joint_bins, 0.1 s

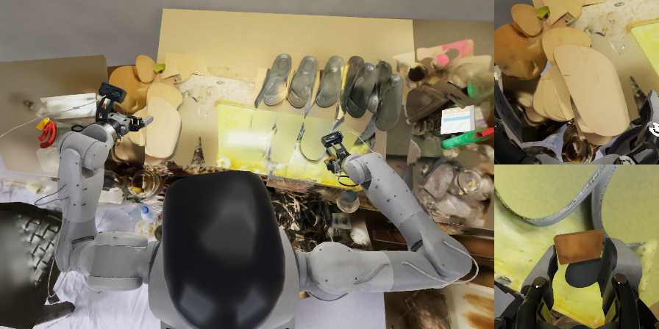R joints -19 -4 -4 -110 -11 2 47, 400 -360 19, 38 18 -91, 43 -90 1, 43. L joints 91 -50 -109 -126 36 -4 -74, 455 337 259, 79 -22 -57, -29 -96 -4, 126. Camera 20 -45 1132, 30 1 -95, 5 -100 0

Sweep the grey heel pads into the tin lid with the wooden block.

127 136 127 122 131 134 126 56 128 128 128 128 128 128 128 255
